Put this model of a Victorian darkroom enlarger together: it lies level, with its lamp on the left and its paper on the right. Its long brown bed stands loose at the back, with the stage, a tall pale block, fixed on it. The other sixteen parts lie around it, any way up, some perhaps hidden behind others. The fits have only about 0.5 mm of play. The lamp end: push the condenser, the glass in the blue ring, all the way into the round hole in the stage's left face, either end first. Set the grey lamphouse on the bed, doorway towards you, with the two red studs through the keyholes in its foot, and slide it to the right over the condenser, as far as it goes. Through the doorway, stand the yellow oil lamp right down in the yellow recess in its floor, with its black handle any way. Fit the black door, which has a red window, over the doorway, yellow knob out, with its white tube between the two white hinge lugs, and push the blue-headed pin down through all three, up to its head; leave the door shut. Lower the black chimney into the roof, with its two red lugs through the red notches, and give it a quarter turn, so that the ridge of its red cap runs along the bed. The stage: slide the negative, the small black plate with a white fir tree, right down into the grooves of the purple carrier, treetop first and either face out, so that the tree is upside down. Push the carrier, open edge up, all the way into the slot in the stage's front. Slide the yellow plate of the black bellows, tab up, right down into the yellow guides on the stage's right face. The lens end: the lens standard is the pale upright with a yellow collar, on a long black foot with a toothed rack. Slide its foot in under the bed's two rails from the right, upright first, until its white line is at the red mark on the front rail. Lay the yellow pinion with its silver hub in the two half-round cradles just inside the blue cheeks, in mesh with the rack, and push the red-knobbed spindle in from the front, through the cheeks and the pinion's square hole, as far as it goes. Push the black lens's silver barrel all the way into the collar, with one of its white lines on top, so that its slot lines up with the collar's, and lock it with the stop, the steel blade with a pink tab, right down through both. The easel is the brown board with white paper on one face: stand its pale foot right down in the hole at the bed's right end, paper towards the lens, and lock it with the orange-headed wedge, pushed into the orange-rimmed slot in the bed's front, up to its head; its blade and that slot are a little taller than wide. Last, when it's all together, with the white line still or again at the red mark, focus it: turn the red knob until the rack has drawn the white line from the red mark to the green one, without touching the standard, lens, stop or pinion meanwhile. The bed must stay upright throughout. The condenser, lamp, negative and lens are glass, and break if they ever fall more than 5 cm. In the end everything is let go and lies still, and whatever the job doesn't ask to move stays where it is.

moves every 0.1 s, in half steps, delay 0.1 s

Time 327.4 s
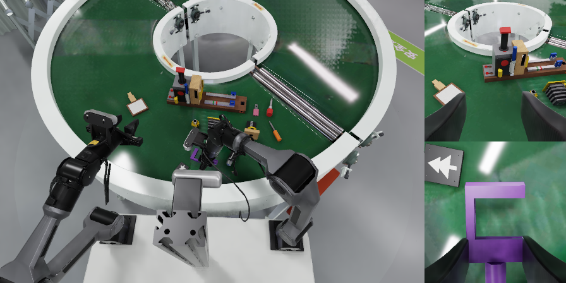C562 R498720349479598508541502591047 L440662356527538589596498472051

R490492506490526508490
R490492506490526508490
R488492507490526508490
R488492507490526508490
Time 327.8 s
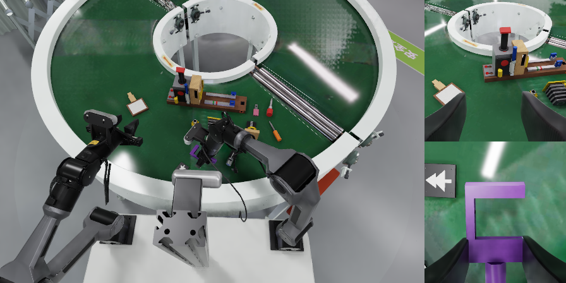C562 R497718351477597507553506585047 L440662356527538589596498472051

R488492507490526508490
R488492507490526510490
R488494507490526510490
R488494509490526510490
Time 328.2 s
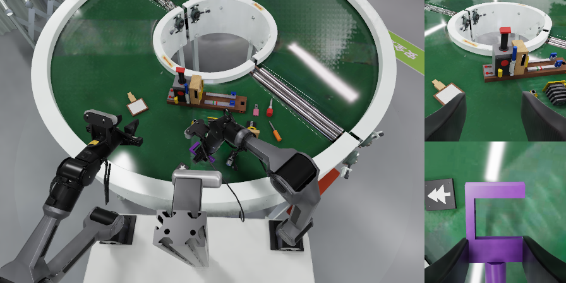C562 R496716352474596507564512576047 L440662356527538589596498472051

R488492511492526510490
R488490511492526510490
R488490511493526512490
R486490511493526512490
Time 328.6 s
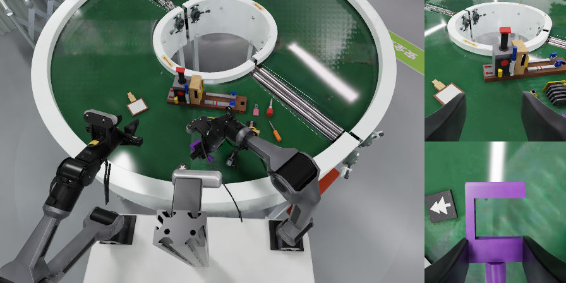C562 R496715353472596507573517566047 L440662356527538589596498472051

R487490513493526512490
R485488515493526514490
R485486515495526514490
R485486517495526514490
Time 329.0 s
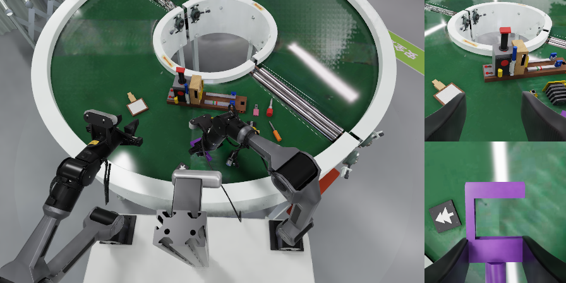C562 R495714354469595507581523554047 L440662356527538589596498472051

R485486517495526514490
R485484519495526514490
R485486519495526516490
R485484519497526516490
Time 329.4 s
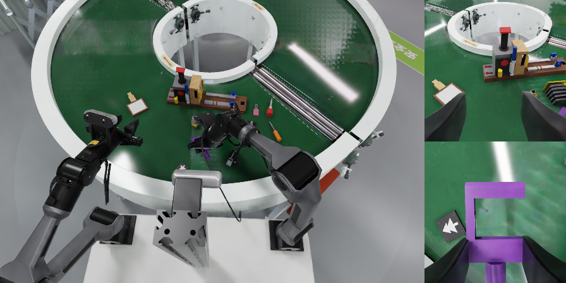C562 R495712356466594507586528542047 L440662356527538589596498472051

R485484519497526516490
R487484519495526514490
R489484519495526514490
R489482521497526516490
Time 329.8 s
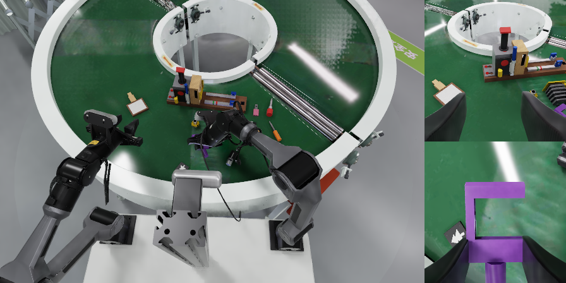C562 R494711358462592509590534529047 L440662356527538589596498472051

R487482523497526516490
R487480523497528516490
R489480521497528516490
R489482517499520514490
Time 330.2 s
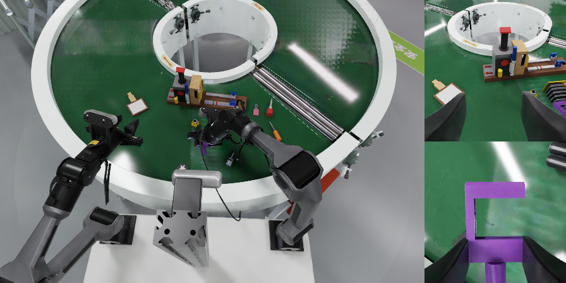C562 R494710360460591511591539515047 L440662356527538589596498472051

R489484513500512510490
R490488508502506508490
R490488508504504508490
R490488508504502508490
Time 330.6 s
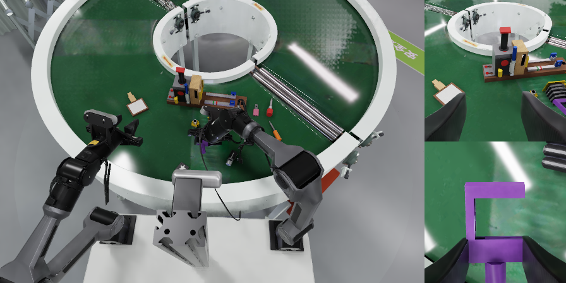C562 R494710361458590512591541509047 L440662356527538589596498472051

R490488508504502506490
R492492506
R494494504
R496496502
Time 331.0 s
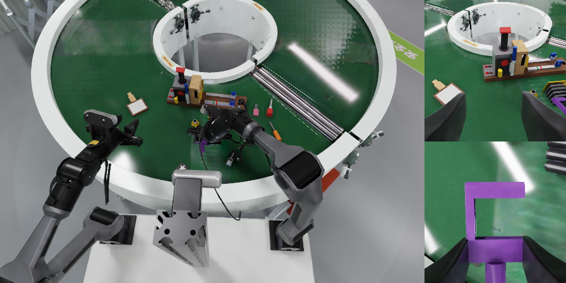C562 R493709361457589513590543508047 L440662356527538589596498472051

R496496502
hold
hold
R498496504498506504490 L500498500
R498494508494514506490 L500498500
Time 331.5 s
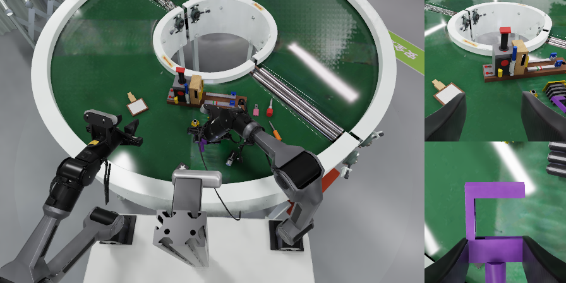C562 R492708362456589514590543508047 L440662356527538589596498472051

R501492514492522510490 L500498500
R503490518492526510490
R503488520492528510490 L500496502502502506500
R505490518490526510490 L500494504503502512500
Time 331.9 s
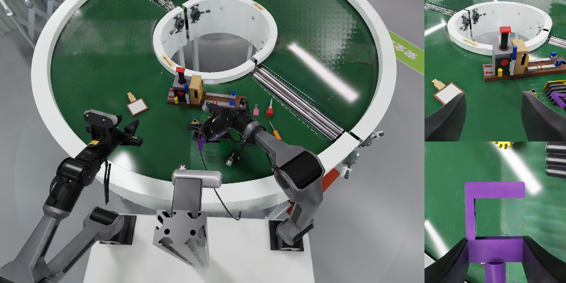C562 R492707364453587516588547499047 L440662356527538588596498472051

R505488518490526510490 L500494508503504522500
R505488520491526512490 L500496510503506530500
R505486520493528512490 L503500514504508536500
R505486520493528512490 L507502516502512540500
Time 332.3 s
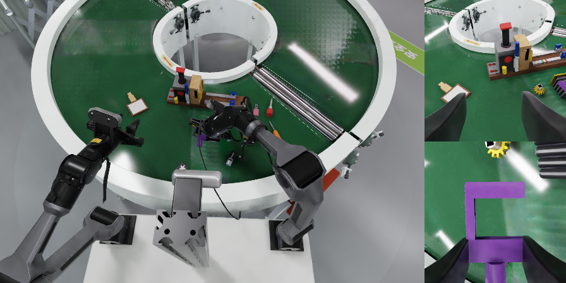C562 R492706366451585518584551485047 L440662357525541588594510468051

R505486520491528512490 L509504518502514542495
R505488520490526510490 L513504517504516544495
R505488520490526510490 L517506519504518544495
R505486520491526512490 L517506519504518544500
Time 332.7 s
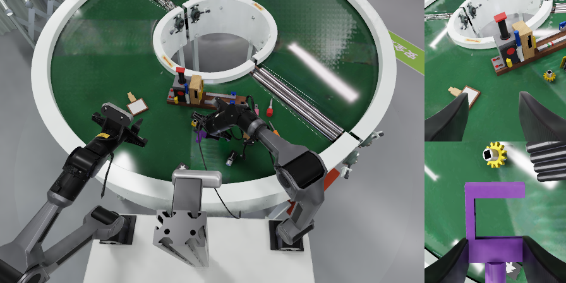C562 R493704369449583522579555472047 L443664360523546586587530460046

R507486520491528512490 L519506519504518544500
R507484522491528512490 L521506517504518546500
R507482522491526512490 L523504517506518544500
R505482522491526512490 L523504517506518544500
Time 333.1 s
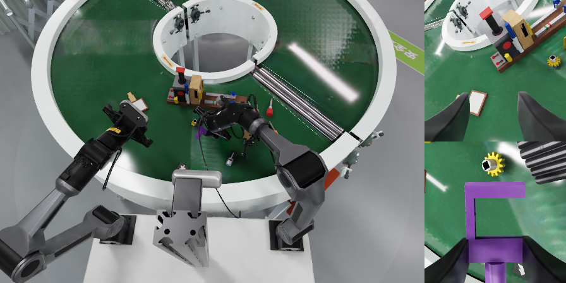C562 R493702371448582524571557459047 L448667363522551583572549451045

R505480520493526512490 L525504517508520544495
R505480520491526512490 L527502515508520544495
R507480520491526514490 L527504515508520546500
R507480520491526514490 L527502515510520544500
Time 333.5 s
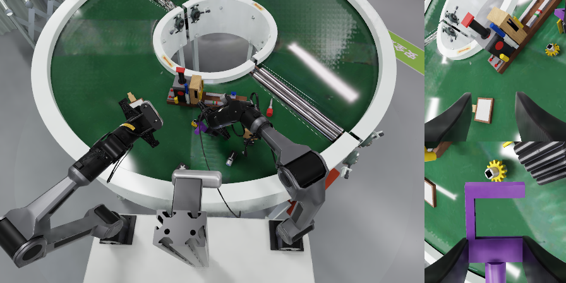C562 R494700374447580527562559448047 L455670366521555581552564443040

R505478520491526514490 L529502513510520544500
R505478520491526514490 L531502513512518543500
R505476520491526514490 L531500511512518543495
R505476520491524514490 L531498511514518543495
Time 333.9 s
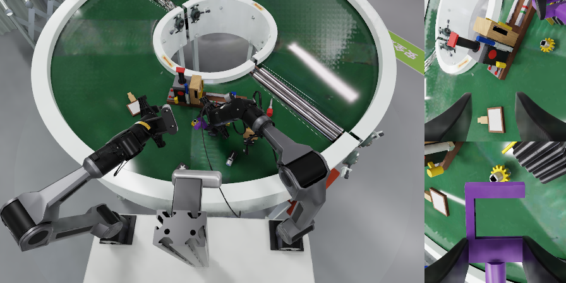C562 R494697376445578530550559437047 L464673368521556580527575440039

R505474518491524514490 L532498508516518543500
R505474518489524515490 L532498508516518541500
R505476516489524513490 L532496506518518541500
R505476514489522513490 L532494506520518541500
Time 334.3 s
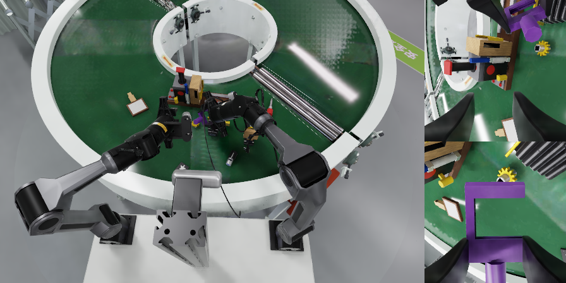C562 R495694378444576532538559428047 L474676369521557580502581442036

R506480510490518510490 L530492507522516539500
R506484508490514508490 L524490507522512535500
R506486506492512506490 L510484506519508529500
R504488504494510506490 L500480506517504523500
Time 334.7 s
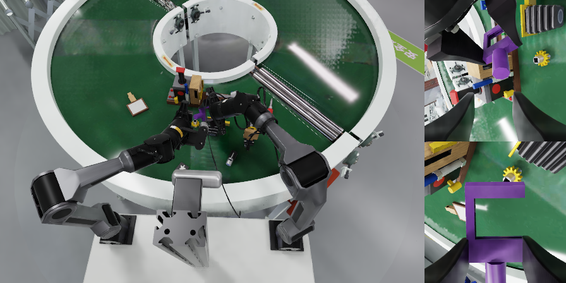C562 R495692380443575534528557423047 L485680369523556580478583449036

R504490504496508504490 L494478508517500519500
R504490504496506504490 L488476509517498517500
R504490504496506502490 L484474509517496515500
R504492504 L477470511515494511500
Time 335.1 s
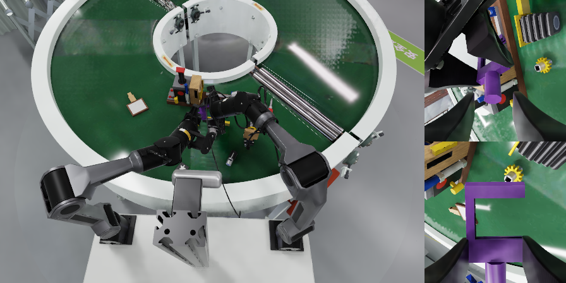C562 R495691380443574534525556421047 L490683369524555580468582453036

R504492504498504502490 L473470513514492509500
R504494504498504502490 L473472513514492509500
R504494504498506502490 L473474515514494509500
R504492504496506502490 L473474515514492507500
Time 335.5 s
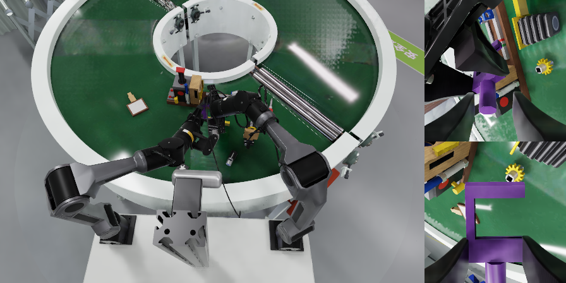C562 R495690381443574534523555420047 L492684370524555580463582455036

R504494504 L471470511512492503500
R504494504 L469468512512490501500
R506498504 L466466510512490501500
R506500504 L464466510510490502500
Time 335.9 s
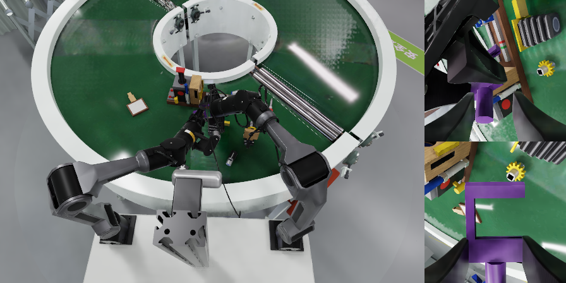C562 R495689381442574534521554419047 L493685370524554581462582457036

R504500504 L464466510510490504500
L462466510510488504500
L464468508510490504500
L470476505508490502500
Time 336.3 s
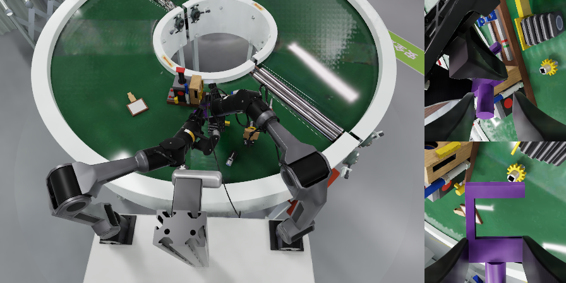C562 R495689381443574535521554419047 L492683370524552582462582458036

L482486503504494502500
L490498502
L496502500
hold
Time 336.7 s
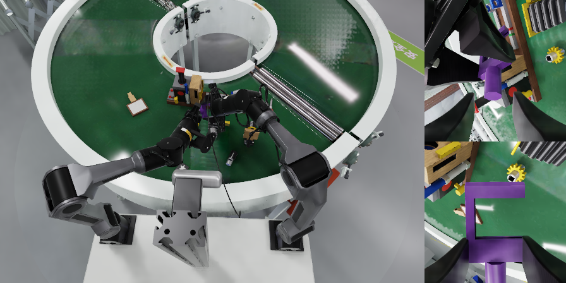C562 R495689381443574535521554419047 L489680371521550584463583459036

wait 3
L503506514
L505510526
L507510524498502502500
L513510523
L517506521
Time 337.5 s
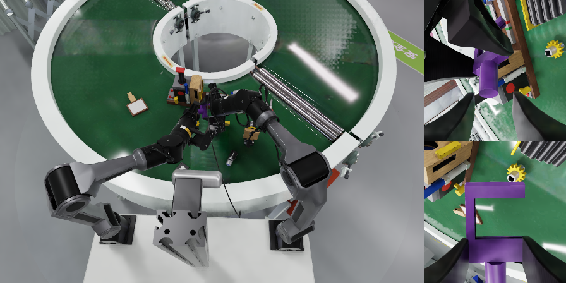C562 R495689381443574535521554418047 L487682374518551584462582458036

L521506519
L519506519
L519504519
L519502519
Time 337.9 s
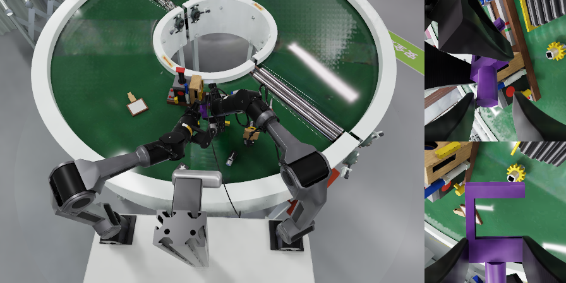C562 R495689381443574535521554418047 L488684377518552583461582458036

L519502519
L517498513
L514496507
L514494505
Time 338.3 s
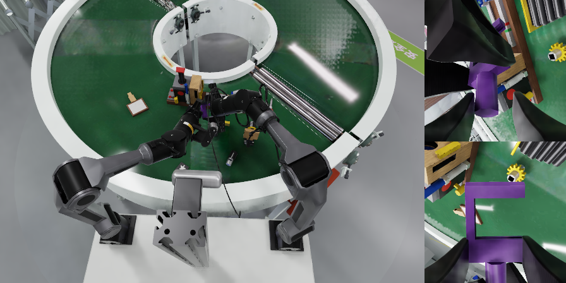C562 R495689381443574535521554418047 L489686379518552583460581458036

L514492503
L514492503
L512492503
L510494504
L506498502502500498464
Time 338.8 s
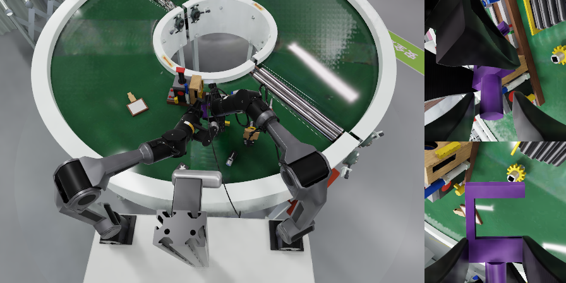C562 R495689381443574535521554418047 L490685379519552583461582458036

L502498500502500500464
L500500500500500500480
L498500500500500500483
L500500500500500500483
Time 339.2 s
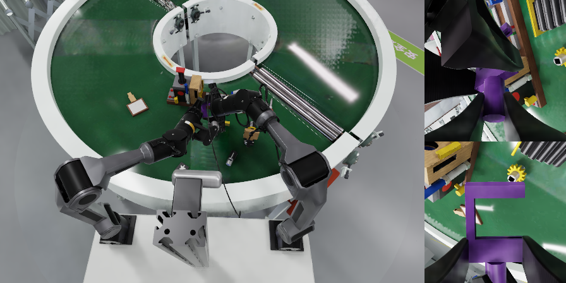C562 R496689381443574535521554419047 L491685380520551584461583459018

L500500498500500500483
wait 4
R500500498500500500515
R500500498500500500515
R500500498500500500512
hold
